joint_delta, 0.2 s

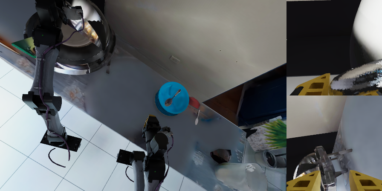R joints 9 29 52 -46 0 90, 208 -194 303, 91 16 -38, -38 -6 -92, 29. L joints 14 114 134 -23 -2 91, 554 377 492, 96 28 -4, -4 0 -100, 10. Camera -4 0 988, 42 -17 -89, 23 -93 28

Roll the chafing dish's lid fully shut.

R500500500500500500501 L531405385477541524495
